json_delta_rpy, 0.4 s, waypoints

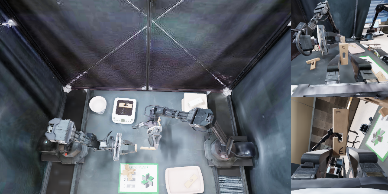R -22 -46 174, -100 3 1, 0 29 -96, 28. L -21 67 150, -7 -100 1, -100 7 -1, 28. Camera -222 7 1257, 43 0 -90, 2 -100 1

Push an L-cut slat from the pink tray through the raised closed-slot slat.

{"right": {"position": {"x": 1.8, "y": 0.3, "z": 6.2}, "rotation": {"roll": 1.2, "pitch": 0.1, "yaw": -0.2}, "grip": 0.00}, "left": {"position": {"x": -4.4, "y": -9.1, "z": 22.2}, "rotation": {"roll": -3.8, "pitch": 0.7, "yaw": -0.3}, "grip": 0.00}}
